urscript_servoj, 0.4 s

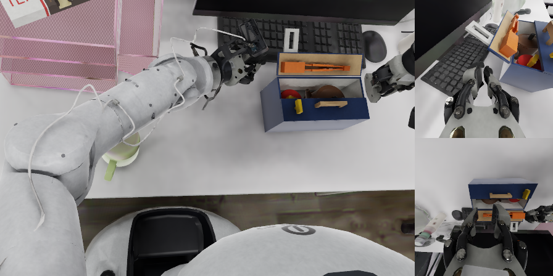R joints -121 63 96 -95 -120 -8 -55, 389 -341 216, -14 -1 -99, -5 100 0, 30. L joints 29 -82 1 -52 34 -15 14, 502 -139 93, 37 -89 -27, -92 -39 2, 0. Camera 151 189 851, 20 -24 -95, -4 -97 24
servoj([-2.1121, 1.0946, 1.6777, -1.6657, -2.0955, -0.1447, -0.9682]) # right
rq_move(191) # right
servoj([0.5053, -1.4239, 0.0251, -0.9022, 0.6000, -0.2670, 0.2511]) # left
rq_move(255) # left

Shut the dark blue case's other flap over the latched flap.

rq_move(190) # right
servoj([0.5146, -1.4517, 0.0239, -0.8605, 0.6096, -0.2387, 0.2724]) # left
